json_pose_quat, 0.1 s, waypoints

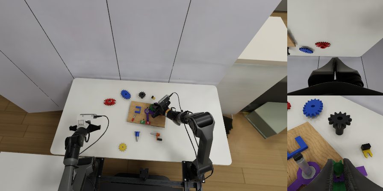R 401 -66 76, 62 62 -49, 71 -71 0, 13. L 221 324 186, 68 5 -73, -6 100 1, 0. Camera -95 6 1091, 49 0 -87, 3 -100 1
{"right": {"position": [0.401, -0.066, 0.076], "rotation": [0.192, -0.797, -0.329, -0.469], "gripper": 0.013}, "left": {"position": [0.221, 0.324, 0.186], "rotation": [0.365, -0.026, 0.931, 0.016], "gripper": 0.000}}

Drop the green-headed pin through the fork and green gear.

{"right": {"position": [0.400, -0.067, 0.068], "rotation": [0.193, -0.798, -0.332, -0.464], "gripper": 0.000}, "left": {"rotation": [0.365, -0.023, 0.931, 0.012]}}
